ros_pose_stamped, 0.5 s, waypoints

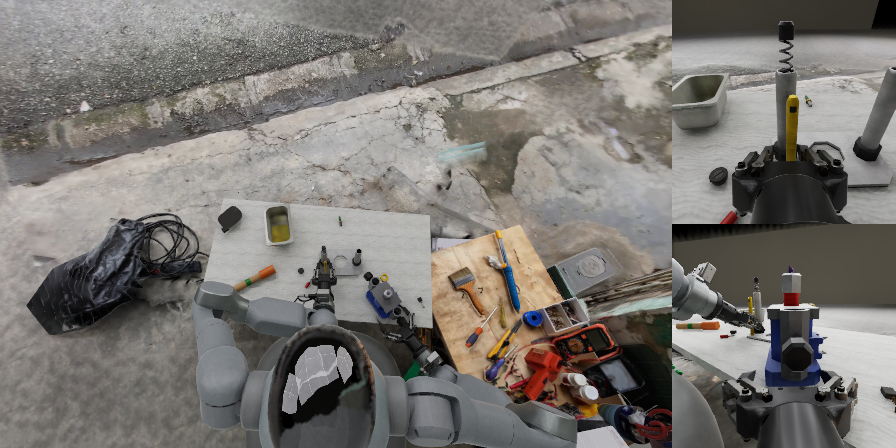R 283 -197 248, 75 63 -18, 64 -77 0, 96. L 453 54 254, 88 8 -48, 10 -100 0, 34. Camera 61 -6 1553, 39 2 -92, 8 -100 1
right_pose: {position: {x: 0.2833, y: -0.1968, z: 0.2484}, orientation: {x: -0.723, y: -0.262, z: -0.600, w: 0.220}}
right_gripper: {position: 0.0963}
left_pose: {position: {x: 0.4531, y: 0.0538, z: 0.2541}, orientation: {x: -0.858, y: -0.042, z: -0.511, w: 0.023}}
left_gripper: {position: 0.0340}

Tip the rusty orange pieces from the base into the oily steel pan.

right_pose: {position: {x: 0.2396, y: -0.2431, z: 0.2920}, orientation: {x: -0.721, y: -0.260, z: -0.605, w: 0.218}}
right_gripper: {position: 0.0965}
left_pose: {position: {x: 0.4535, y: 0.0540, z: 0.2541}, orientation: {x: -0.858, y: -0.044, z: -0.512, w: 0.023}}
left_gripper: {position: 0.0000}
